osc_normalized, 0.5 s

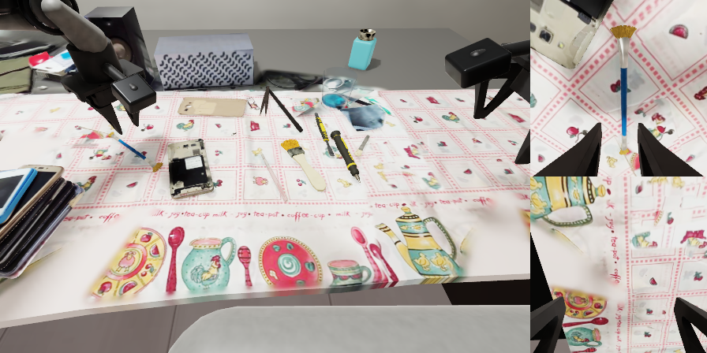R 337 -251 138, 2 -2 -100, 100 -1 2, 89. L 455 301 68, 1 0 -100, -76 64 -1, 28. Base. Camera 65 58 340, 69 -1 -72, -1 -100 0

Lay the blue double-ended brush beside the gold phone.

[0.000, 0.000, 0.000, 0.000, 0.000, 0.000, -0.98, 0.020, 0.051, 0.007, -0.005, -0.006, 0.018, 0.36, 0.000, 0.000, 0.000]
